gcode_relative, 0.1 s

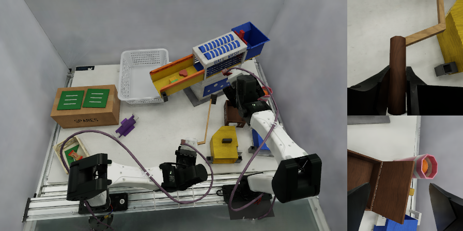R 376 -341 207, 81 -32 -49, 5 -80 60, 83. L 158 -68 101, 86 -30 -41, -30 -95 7, 20. Camera -141 10 932, 51 -3 -86, -7 -100 -1

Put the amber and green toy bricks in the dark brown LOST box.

T1 G91 G1 X0.0 Y0.0 Z0.0 A0.0 B0.0 C0.0 S83.2
T2 G91 G1 X0.0 Y0.2 Z-0.9 A0.2 B-0.1 C0.0 S0.0
